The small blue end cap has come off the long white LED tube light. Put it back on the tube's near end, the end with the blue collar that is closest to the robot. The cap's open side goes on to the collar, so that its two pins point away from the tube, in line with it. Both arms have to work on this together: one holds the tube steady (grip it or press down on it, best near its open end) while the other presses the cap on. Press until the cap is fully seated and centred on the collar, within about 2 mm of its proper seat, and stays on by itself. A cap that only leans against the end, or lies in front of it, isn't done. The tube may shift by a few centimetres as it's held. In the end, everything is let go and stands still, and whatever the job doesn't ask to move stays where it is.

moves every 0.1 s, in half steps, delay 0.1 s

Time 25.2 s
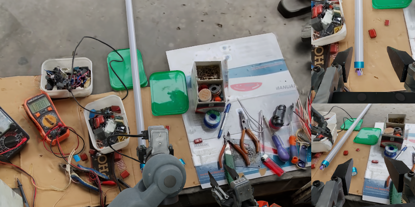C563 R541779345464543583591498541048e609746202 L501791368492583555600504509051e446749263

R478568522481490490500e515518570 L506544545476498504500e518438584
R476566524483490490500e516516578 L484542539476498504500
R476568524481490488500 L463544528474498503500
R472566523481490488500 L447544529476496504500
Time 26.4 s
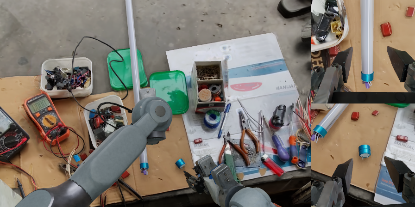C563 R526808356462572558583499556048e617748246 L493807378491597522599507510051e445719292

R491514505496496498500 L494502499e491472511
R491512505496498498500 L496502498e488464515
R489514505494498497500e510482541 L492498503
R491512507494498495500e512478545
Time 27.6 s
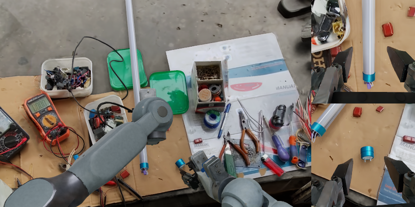C563 R523812358463576553581498558048e619743258 L493807378490597522599508510051e443711295

hold
hold
hold
hold
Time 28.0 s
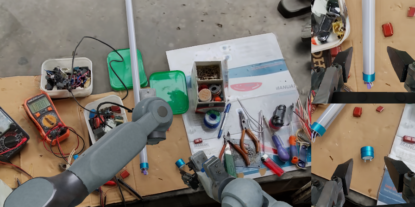C563 R523812358463576553581498558048e619743258 L493807378490597522599508510051e443711295

R491520509 L496524500500500500494
R484534519 L494544499500500500494
R484540517e491494533 L494552495
R493524511e505482533 L501532494
R497518510 L500524498e509488507
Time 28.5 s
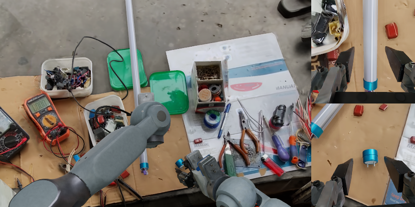C563 R521817361463576553581499558048e617744262 L492813379490597522599507510046e444713295

R493518511 L500524502e511484509
R489518509 L493522505
R493516509e501486528 L496518504
R493512507e505480531 L498516502
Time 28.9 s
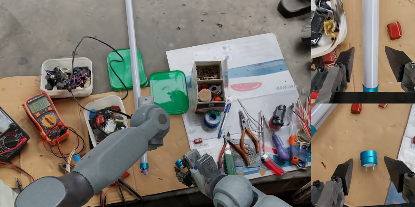C563 R519821363463576553582499558048e616743265 L491818379490597522599507510046e447711296

R499512510 L500518498
R495512506 L500518498
R491512505 L500518498e512492505
R494508503e502486520 L500514498e509488507
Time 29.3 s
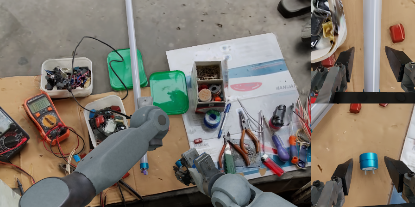C563 R519823365464576553582498558048e616741270 L491821379491597522599507510046e448712296

R496502502e506484519 L498504502
hold
L504500500
L504500500
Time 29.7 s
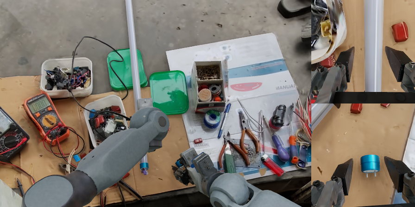C563 R518823365463576553581498558048e616739272 L490822379490597522599508510046e449711296

L504500500
hold
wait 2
R500500500500498500460 L500500498500500500460
R500500500500498500460 L500500498500500500460
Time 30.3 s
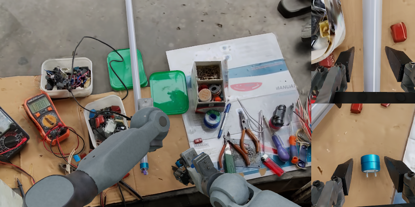C563 R518823365463576553581498558042e616739272 L491822380490597522599508510040e449711297

R502500502500500500464 L500500500500500500466
R500500500500500500474 L498500500500500500472
R500500500500500500474 L498500500500500500472
R500500500500500500474 L498500500500500500472
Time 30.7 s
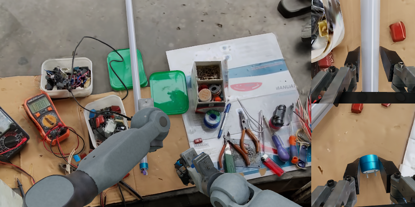C563 R518823365463576553581499559027e616739272 L491822379490597522599508510029e449711297

R495486491500506504490
R490474483497514510490
R469466467494520516490
R458464460492526517490e490520479
R440478452492526519490e476526481
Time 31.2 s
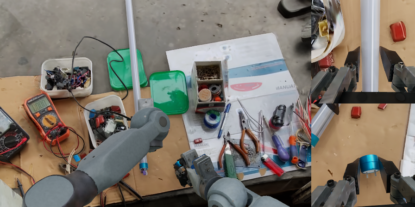C563 R516819362465575556588505547027e615742268 L491822379490597522599508510029e449711297

R438494454494524518490
R437508449492526517490 Le503486506
R442506456492526515490 Le503484506
R461502472495516512490
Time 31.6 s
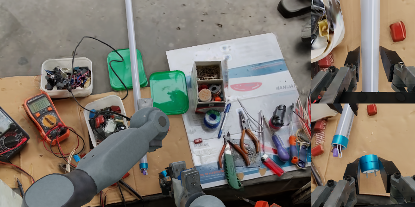C563 R505817354468574559594518529027e608749263 L491822379491597522599507510029e449710297

R468502483495512510490 L504500500
R471504493495514508490 L506500501
R463506488495512510490 L504498500
R475508491495512508490 L502500500
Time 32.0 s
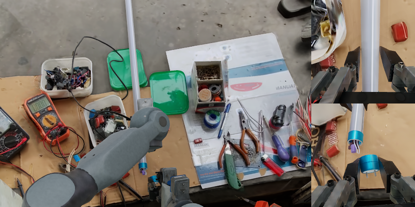C563 R497817351469573560595525519027e600754260 L491822379490597522599508510029e449709297

R486506495498508504490
R486504499498506504490
R488504503498506504490
R486504503498506504490 Le504488504
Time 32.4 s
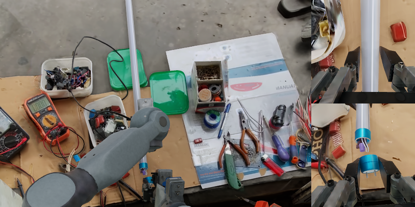C563 R494818351470573561595528513027e596756259 L491822379490597522599508510029e449709297

R487504505498506504490 Le503488506
R487504505498506504490
R491502505
R496502502
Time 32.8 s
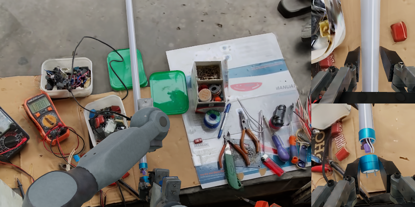C563 R491819351470573561595531509027e593757258 L491822379490597522599508510029e450708298

hold
hold
hold
hold
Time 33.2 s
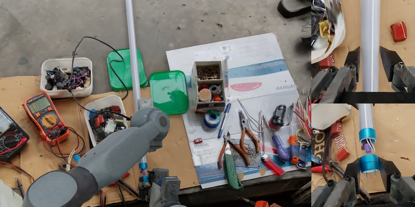C563 R491819351470573561595531509027e592757258 L491822379490597522599508510029e450708298

hold
R499498510498512500490
R500498520498522500490
R494498520498514502490
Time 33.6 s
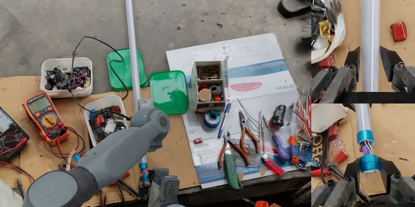C563 R491819353474574562595531503027e590758258 L491822379490597522599508510029e450707298

R500500518
R504500517
R499500514e504490524
R496498516e505490529
